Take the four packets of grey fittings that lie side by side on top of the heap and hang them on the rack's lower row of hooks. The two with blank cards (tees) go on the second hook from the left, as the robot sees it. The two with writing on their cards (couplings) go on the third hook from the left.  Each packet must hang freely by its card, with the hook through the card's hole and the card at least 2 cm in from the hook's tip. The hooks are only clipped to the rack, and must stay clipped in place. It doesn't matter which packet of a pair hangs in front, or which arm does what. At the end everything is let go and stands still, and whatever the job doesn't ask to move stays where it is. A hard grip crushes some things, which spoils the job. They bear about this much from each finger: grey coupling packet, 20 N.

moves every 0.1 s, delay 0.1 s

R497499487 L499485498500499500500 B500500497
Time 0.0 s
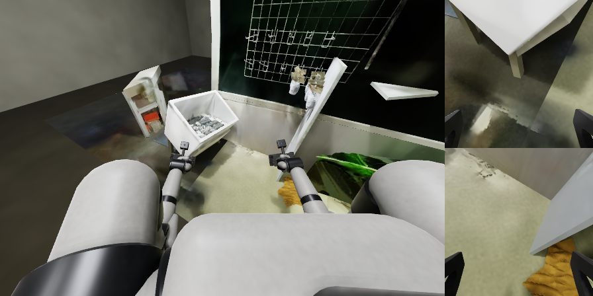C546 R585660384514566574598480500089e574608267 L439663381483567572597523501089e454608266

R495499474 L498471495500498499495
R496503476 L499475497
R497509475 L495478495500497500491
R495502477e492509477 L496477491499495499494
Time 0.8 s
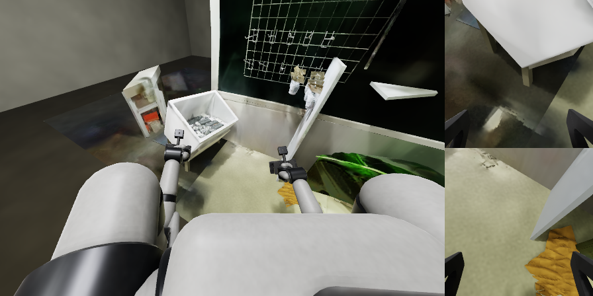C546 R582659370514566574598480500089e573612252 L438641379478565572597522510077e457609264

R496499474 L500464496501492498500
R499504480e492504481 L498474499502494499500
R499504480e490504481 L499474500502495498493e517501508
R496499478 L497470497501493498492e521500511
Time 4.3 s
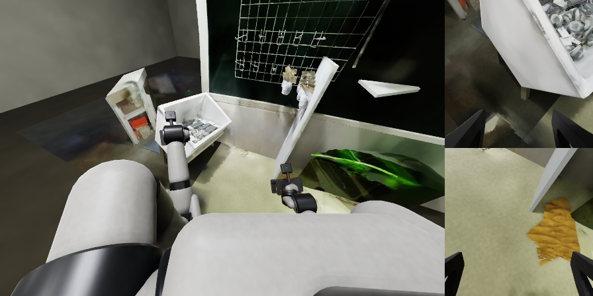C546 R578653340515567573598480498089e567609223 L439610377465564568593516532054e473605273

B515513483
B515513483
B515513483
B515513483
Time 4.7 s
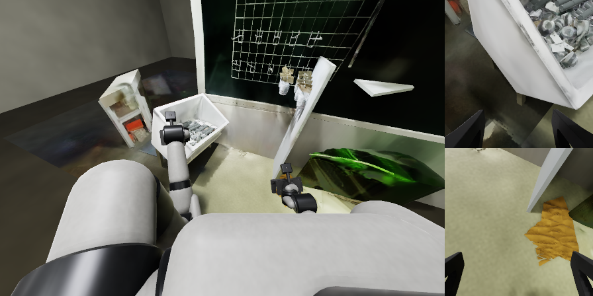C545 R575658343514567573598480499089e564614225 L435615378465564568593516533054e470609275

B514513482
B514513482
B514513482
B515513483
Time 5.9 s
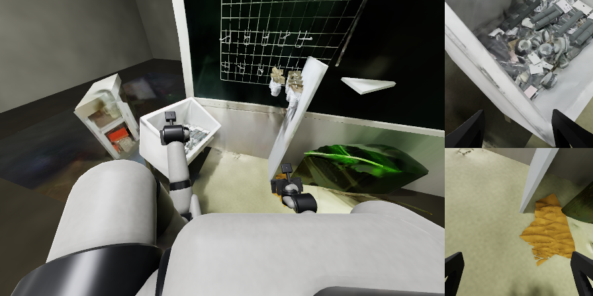C546 R583658342514567573598480499089e572614224 L443615378465564568593516533054e478610274

B515513483
B515513483
B514513483
B514514482
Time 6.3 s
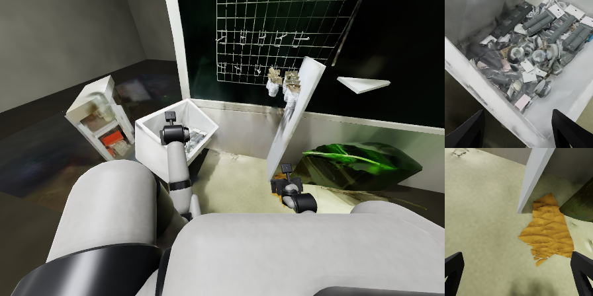C545 R577654344515567573598480498089e565610227 L437610381465564568593516532054e471605277

B514514482
B515514482
B515513483
B515513483
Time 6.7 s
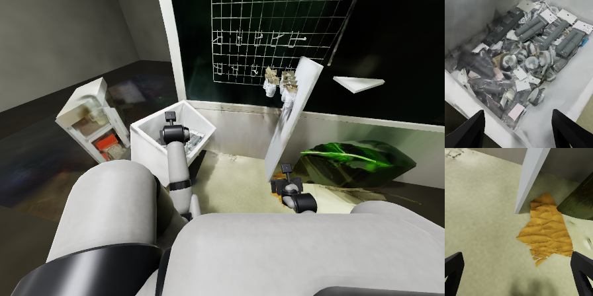C546 R581653342514567573598480499089e570609225 L441610378465564568593516533054e476604274

B515513483
B514513483
B514513482
B514513482
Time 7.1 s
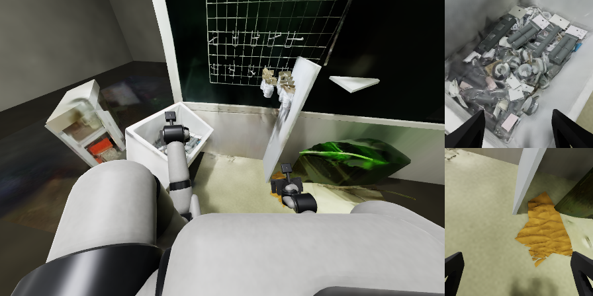C545 R578653343515567573598480498089e566609226 L438610380465564568593516532054e472605276

B514514482
B515514483
B515514483
B515513483
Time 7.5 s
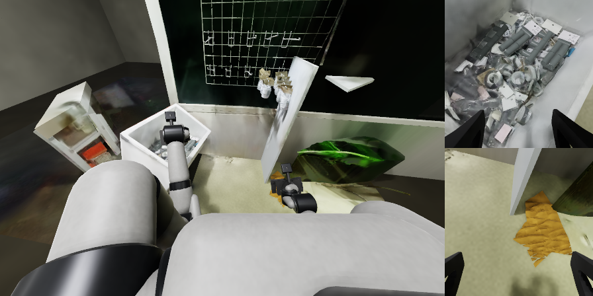C546 R578653341514567573598480499089e567609224 L438610377465564568593516533054e472604273

B515513482
B514513482
B514513483
B514514483
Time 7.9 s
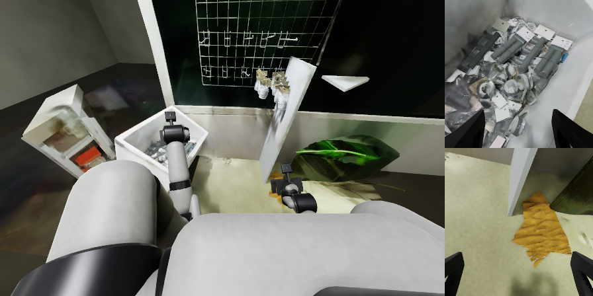C546 R577653338514567573598480499089e565609221 L437610374465564568593516532054e471604271

B514514483
B514514483
B514514482
B515513482
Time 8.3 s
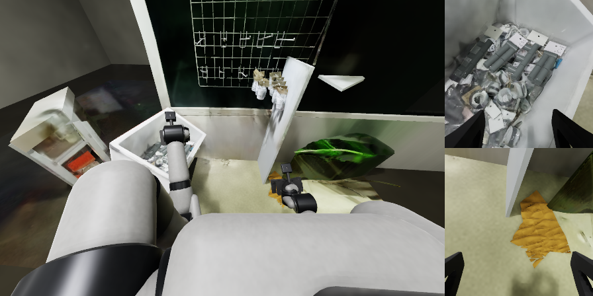C546 R575653338515567573598480498089e563609220 L435610374465564568593516532054e469605270

B515513482
B515513483
B514513483
B514514483
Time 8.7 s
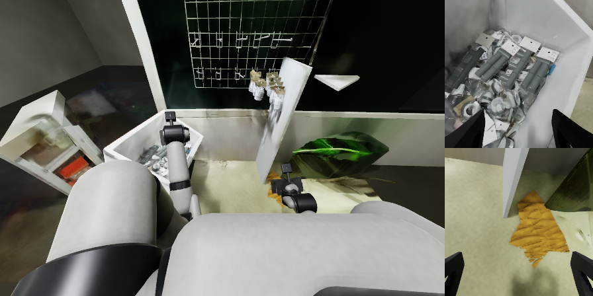C545 R575654341515567573598480498089e563610224 L435611378465564568593516532054e469605274

B514514483
B514514482
B514514482
B514513482
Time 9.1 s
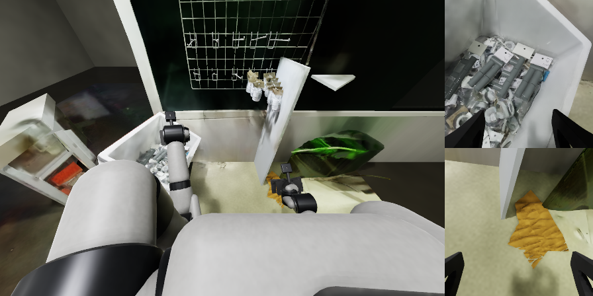C545 R578653340514567573598480499089e566609223 L438609376465564568593516533054e472604273

B514513482
B514513483
B514514483
B515514483
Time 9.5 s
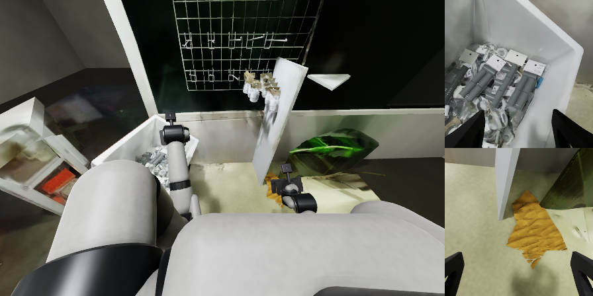C545 R580651346514567573598480500089e570607228 L440608380464564568593516533054e476603277

B515514483
B515514482
B514513483
B514513482
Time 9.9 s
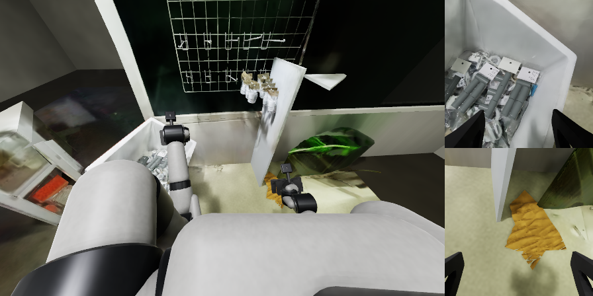C546 R581653341514567573598480499089e570609223 L441610377465564568593516533054e476604273

B514513483
B514514482
B514514482
B514514483
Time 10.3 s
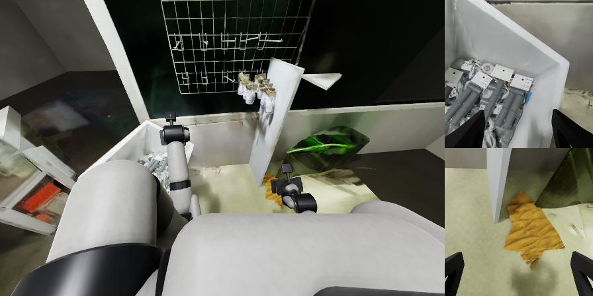C546 R579653342514567573598480499089e568609224 L439609377465564568593516533054e474604274

B514514483
B514514483
B510510488
B507507493
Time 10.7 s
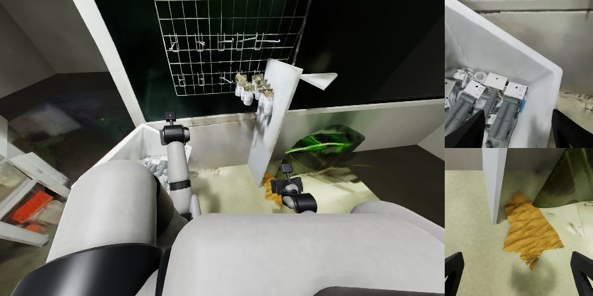C546 R579655340514567573598480499089e567611222 L439612376465564568593516532054e473607272

B503504497
hold
hold
hold
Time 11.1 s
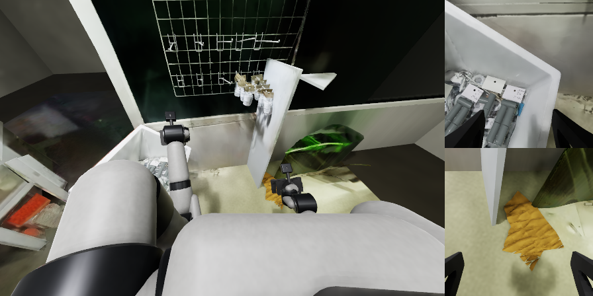C546 R578651342514567573598480499089e567608224 L438608377465564568593516533054e472603274

R500507500e500507500 L500506500e499507500
R500514500e500514500 L500514500e499514500
R500520499e500520500 L499520500e499520500
R500522499e500522500 L499522499e499521500
R500522499e500522500 L499522499e500522500
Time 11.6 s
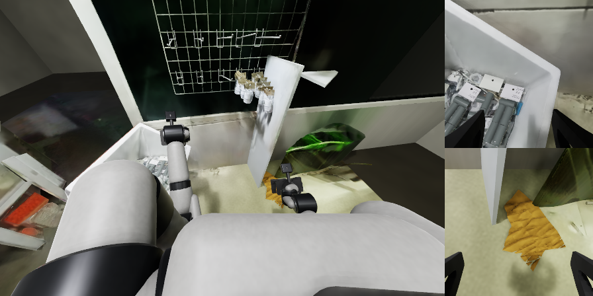C546 R579652339514567573598480499089e568608221 L439609374465564568593516533054e474604271

R500523500e500522500 L499522499e500522500
R500523500e500522500 L499523499e500522500
R500523500e500522500 L499523499e499522500
R500523500e500522500 L499522499e499522501
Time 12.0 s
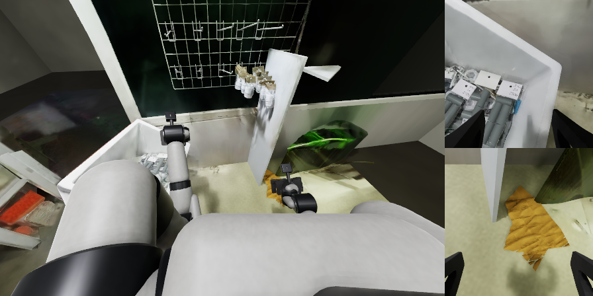C545 R576649342514567573598480499089e565605224 L436606377465564568593516533054e470601274

R500523500e500522500 L499522500e500522501
R500517500e500516500 L499517499e500516501
R500510500e500510500 L498511499e500510500
R500505500e500506500 L498505499e499505501
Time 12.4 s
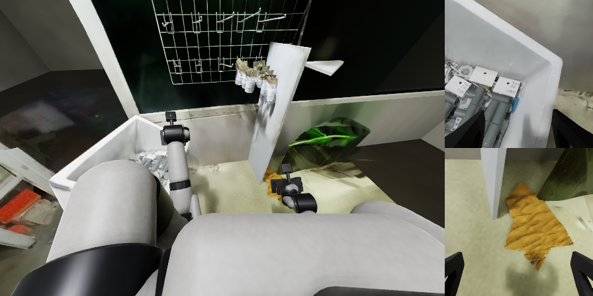C545 R580655340513566574598480500089e570611222 L440612374465564568593515533054e475607271

R500504500e500505500 L498504499e499505501
R500505499e500506500 L498504499e499505501
R500507499e500507500 L498505499e500506502
R500507499e500507500 L498505500e500506501
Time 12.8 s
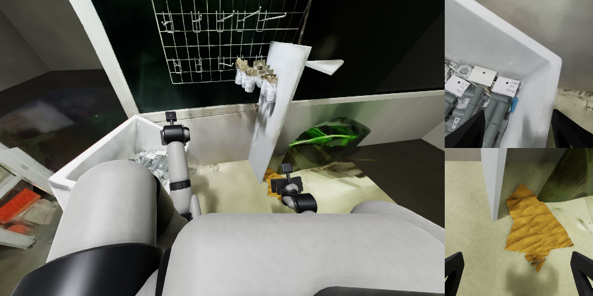C545 R580655340513566574598480500089e570611222 L440612374466564568593515533054e475607271

R500506499e501505500 L499505500e500505501
R500505499e500505500 L498504499e499505501
R500506499e500506500 L497504499e499506501
R500507499e501507500 L498505499e500507502
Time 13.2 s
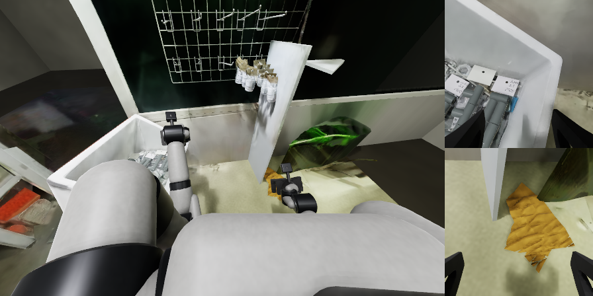C545 R580655340513566574598480500089e570611222 L440612374466565568593515533054e475607271

R500507499e500507500 L498505499e500506501
R500506499e500505500 L498504499e499505501
R500505499e500505500 L498504499e499505501
R500505499e500506500 L498504499e500505502
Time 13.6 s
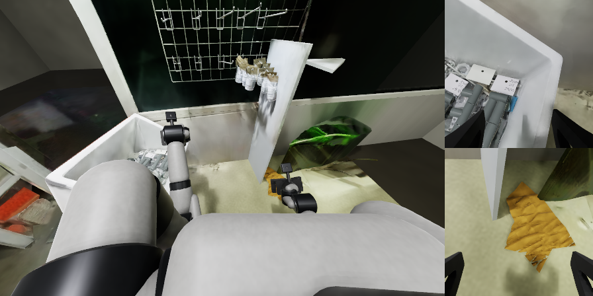C546 R577652341514566574598480498089e565609223 L438610377467565569594515531054e471604273

R500505499e500506500 L498503499e500505502
R500505499e500505500 L498503500e500504501
R500503499e500502500 L498502499e499502501
R500503499e501501500 L498501499e499501500
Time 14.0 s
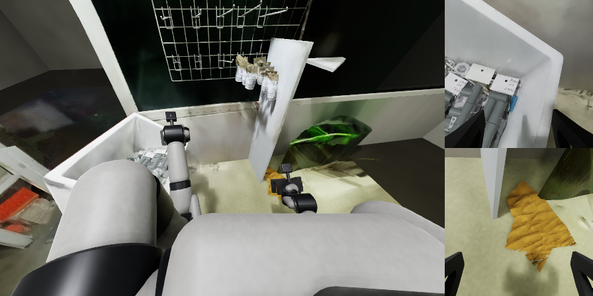C546 R577652341514566574598480498089e565609223 L438610377466565569594515532054e471604273

R500502499e500501500 L498501499e500501501
L498501499
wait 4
L494510499496503497500
L487518497493506494500
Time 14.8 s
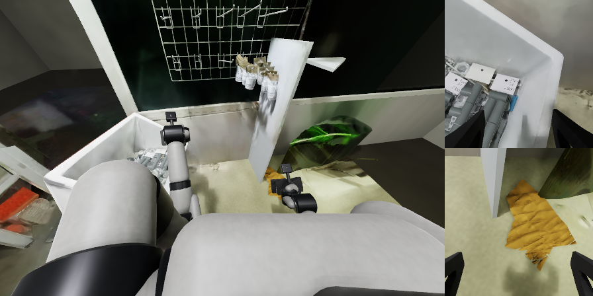C546 R577652340515566573598480498089e565609223 L438610377467565568594515531054e470604273

L479525497490509492500
L477528497489510492500
L475529497488510491500
L474528497488510491500
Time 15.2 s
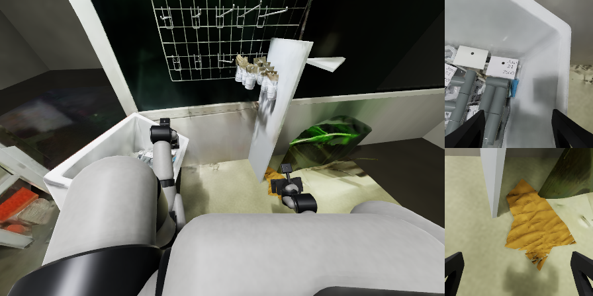C546 R577652340515566573598480498089e565609223 L431621375483578560598508518054e457601273

L474527497488510491500
L473525497489510492500
L477519498492508494500
L482513500494506495500
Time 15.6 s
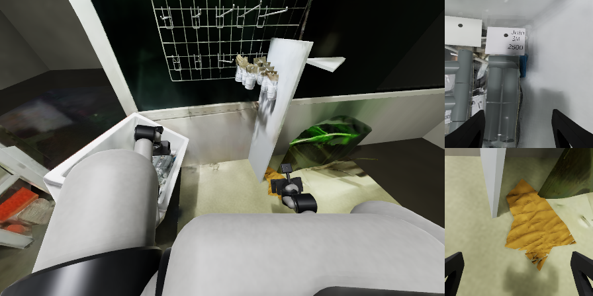C546 R577652340515566573598480498089e565609223 L420634372500589546600498505054e442593275

L494507502497505496500
L500501503500503498500
L502499503
L503499503
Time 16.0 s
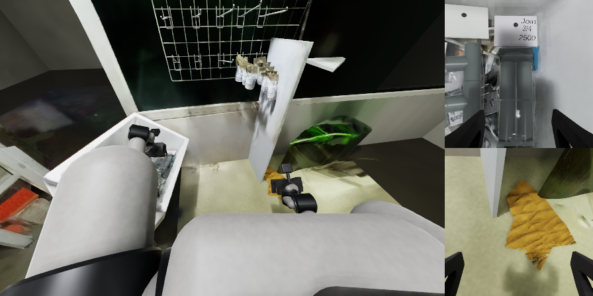C546 R577652341515566573598480498089e565609223 L417637372505591542600494501054e436589276

L503499503
L503499503
L502499502
hold
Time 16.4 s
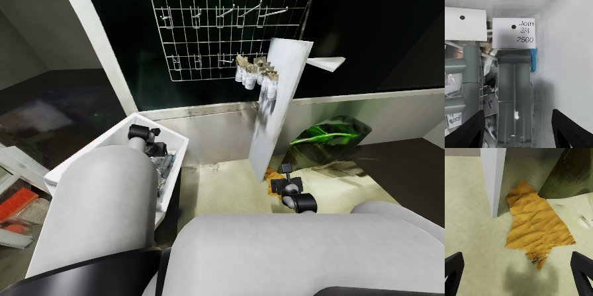C546 R577652341515566573598480498089e565609223 L417636372506590542600494500054e436589276

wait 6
L499512507500499501500
L499523513
L498530514499499502500
L499527512
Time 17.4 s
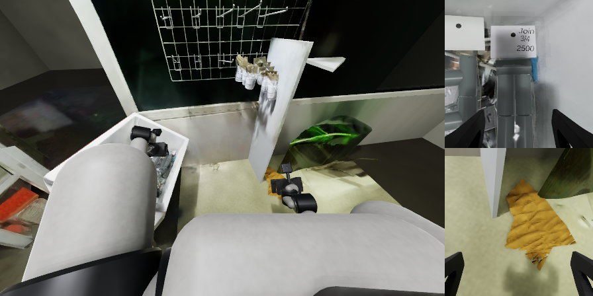C546 R577652340515566573598480498089e565609223 L417641376506590543600493499054e438588279

L498520511
L497510506
L498509504
L497512504
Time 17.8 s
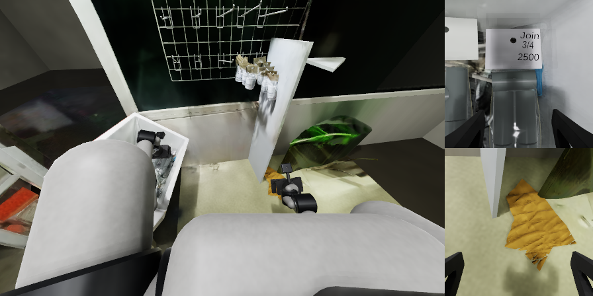C546 R577652340515566573598480498089e565609223 L417648380506590543600494499054e441587283

L498513504
L499511502
L498506501
L498507501
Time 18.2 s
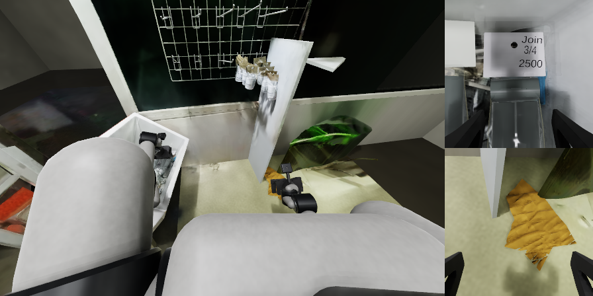C546 R577652340515566573598480498089e565609223 L417651381506590543600493500054e442585285

L497509502
L498510502
L499509502
L499506502
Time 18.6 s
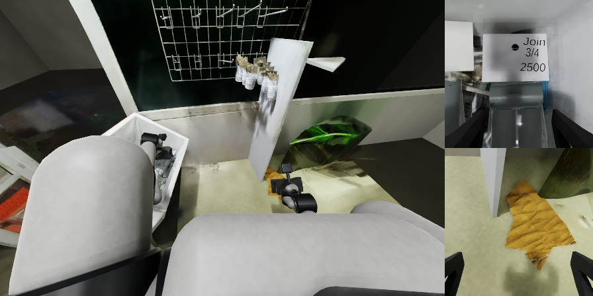C546 R577652340515566573598480498089e565609223 L417653382506590543600494500054e443584287

L498504500499499502495
L497502499499499502495
L497502499499499502495
L498503498499499501495
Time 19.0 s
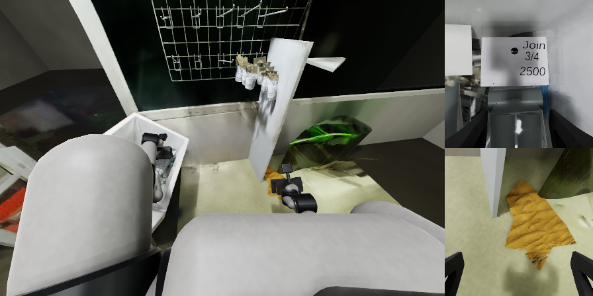C546 R577652340515566573598480498089e565609223 L417654383506590543600494500048e444584288

L498504498499499501495
L499503498499499501495
L499503498499499501495
hold
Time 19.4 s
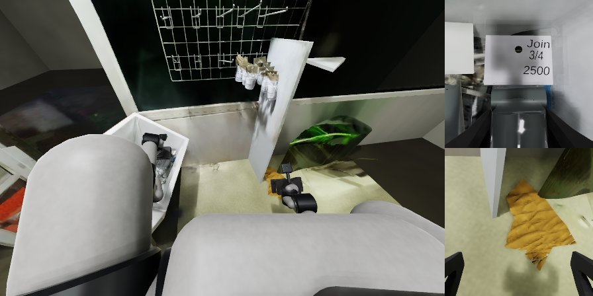C546 R577652340515566573598480498089e565609223 L417654383504590543600495500042e444584288

hold
hold
L500501500500500500507
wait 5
L504486498501500500500
L507472496503500501500
L512457501507500502500
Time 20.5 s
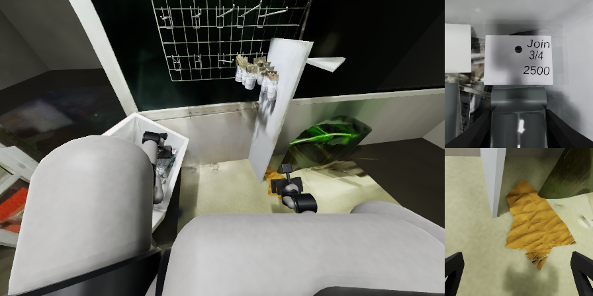C546 R577652340515566573598480498089e565609223 L419650383504590544600495500042e444585287

L511454500508499503500
L515453503510499502500
L517452507512499502500
L521453509512499502500
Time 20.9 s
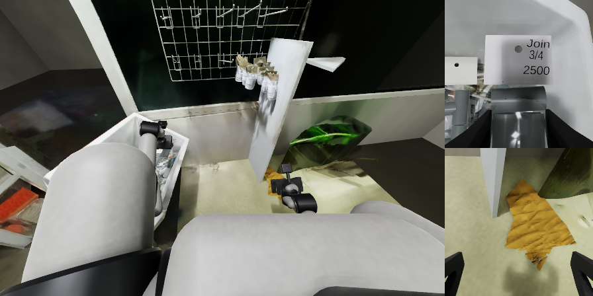C546 R577652340515566573598480498089e565609223 L424629385499583555600501501042e444591281

L526455510513500502500
L527455510514500502500
L528455509513500502500
L531457508513499501500
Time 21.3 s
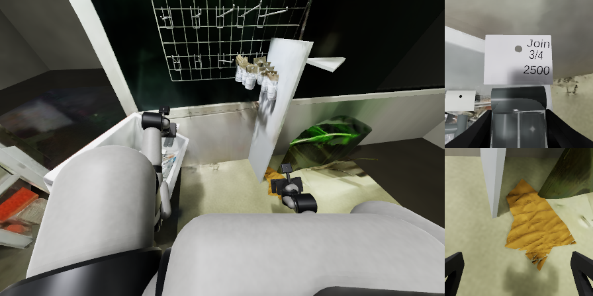C546 R577652340515566573598480498089e565609223 L433608389496571570600504502042e450594280

L533457508514499502500
L538460507514500501500
L538461505514500501500
L539461504515499501500
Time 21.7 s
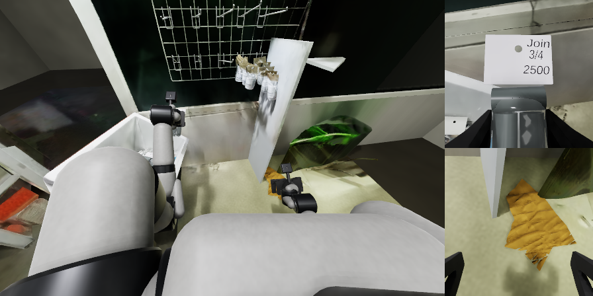C546 R577652340515566573598480498089e565609223 L446590391493557582600506504042e459596282

L541462503515499500500
L543466501514500500500e523505499
L544466499514499500500e524504498
L546469497513499499500
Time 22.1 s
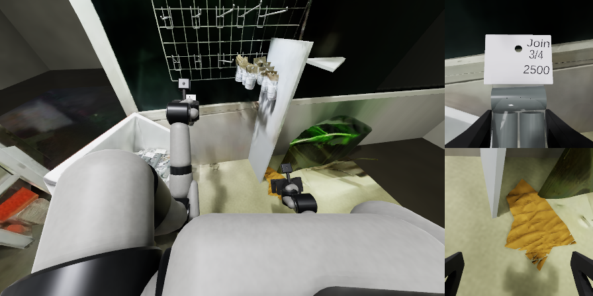C546 R577652340515566573598480498089e565609223 L463574392491539592600507507042e469598282

L547471495513499498500
L539477495510499499500
L534482495508499499500e530502495
L530484495508498499500e531501494
